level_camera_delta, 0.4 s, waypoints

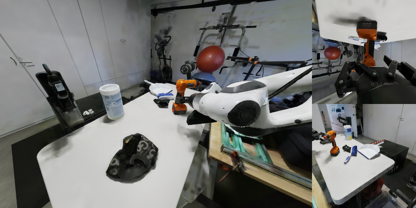R 187 263 485, -11 38 92, -99 4 -13, 88. Camera 431, 2 54 84, 100 -4 0

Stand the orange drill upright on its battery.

R500499496498500500501
